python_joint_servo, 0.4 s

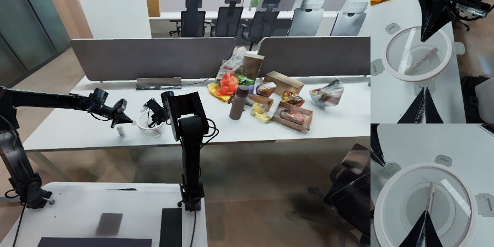R joints 16 96 59 -12 -28 -29, 388 -101 93, 40 61 -68, 84 -55 0, 0. L joints -23 108 73 -19 42 46, 369 23 102, 12 -79 -60, -99 -14 -1, 0. Camera -218 -275 652, 72 0 -69, 1 -100 0
right.servo_j([0.273, 1.669, 1.037, -0.202, -0.489, -0.512])
right.gripper.move(0.000)
left.servo_j([-0.409, 1.883, 1.266, -0.335, 0.733, 0.804])
left.gripper.move(0.000)

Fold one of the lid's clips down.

right.servo_j([0.274, 1.672, 1.028, -0.213, -0.463, -0.510])
left.servo_j([-0.428, 1.960, 1.246, -0.229, 0.722, 0.784])
